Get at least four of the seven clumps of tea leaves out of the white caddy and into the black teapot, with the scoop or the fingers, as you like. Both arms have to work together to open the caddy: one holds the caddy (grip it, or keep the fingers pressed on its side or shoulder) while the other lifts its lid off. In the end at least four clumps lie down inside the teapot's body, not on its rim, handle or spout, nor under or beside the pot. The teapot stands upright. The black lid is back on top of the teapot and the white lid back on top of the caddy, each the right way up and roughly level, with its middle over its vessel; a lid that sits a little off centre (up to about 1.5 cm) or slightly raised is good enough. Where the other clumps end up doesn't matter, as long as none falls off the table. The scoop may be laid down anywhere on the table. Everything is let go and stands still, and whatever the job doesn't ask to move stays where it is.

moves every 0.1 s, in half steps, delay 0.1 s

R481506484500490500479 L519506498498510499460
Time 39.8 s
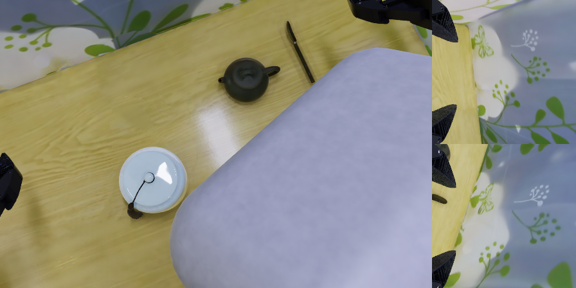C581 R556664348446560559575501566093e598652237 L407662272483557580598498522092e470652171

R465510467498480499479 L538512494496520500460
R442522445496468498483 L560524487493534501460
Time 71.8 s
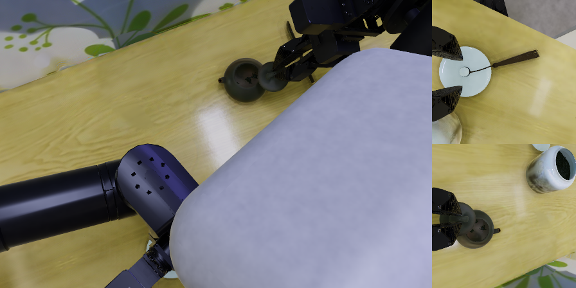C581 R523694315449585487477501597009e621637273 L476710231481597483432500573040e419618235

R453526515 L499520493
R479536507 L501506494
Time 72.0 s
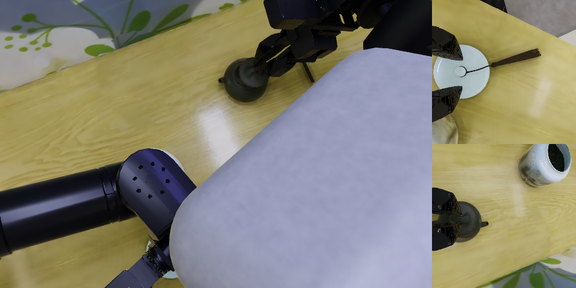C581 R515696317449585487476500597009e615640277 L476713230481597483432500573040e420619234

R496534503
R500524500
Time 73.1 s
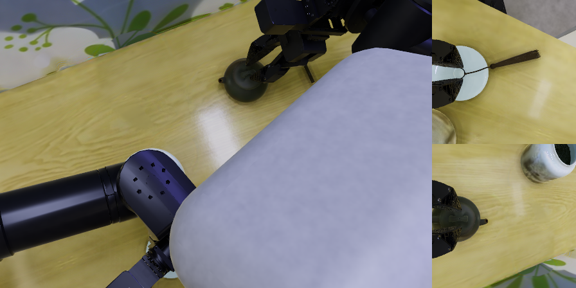C581 R514702318449585487476500597025e613641277 L476713230482597482432501573015e420620233

L500500500502500501486
L500500500500500500486
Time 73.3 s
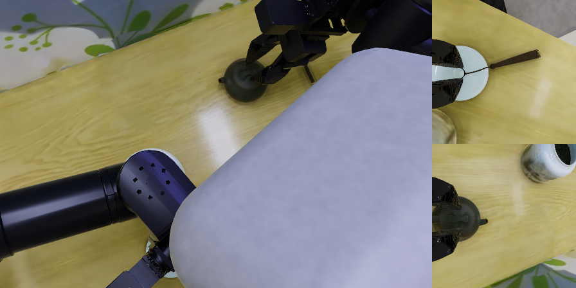C581 R514702318449585487476500597029e613641277 L476713230482597483432500573015e420620233

hold
hold
R515476505 L500472500
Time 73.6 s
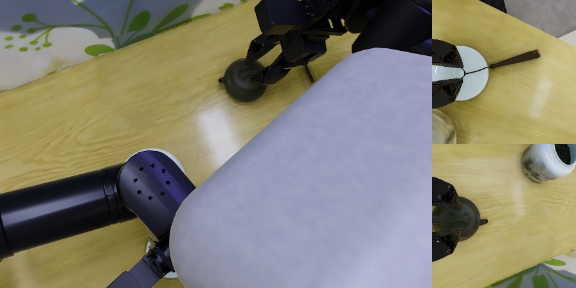C581 R514702318449585487476500597029e613641277 L476713230482597483432500573015e420620233

R531452509 L500446500
R542432518 L498410504
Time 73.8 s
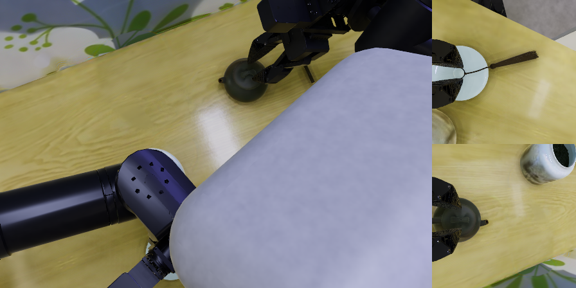C581 R515699318449585487476500597029e614640277 L476710229482597482432501573015e419618234

R544428519 L497386505
R535440519 L495392515
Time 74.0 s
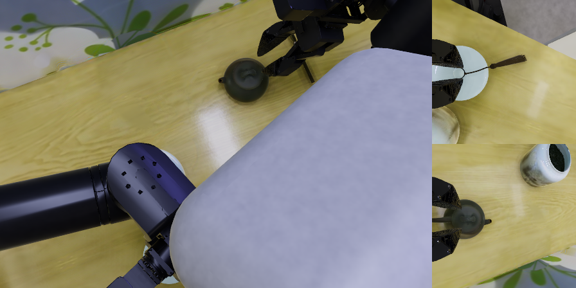C581 R520692320449585487476501597029e618638278 L476700229482596481432501573015e417613235

R528456516 L492410525e488412534
R515478505 L487436549e497414539
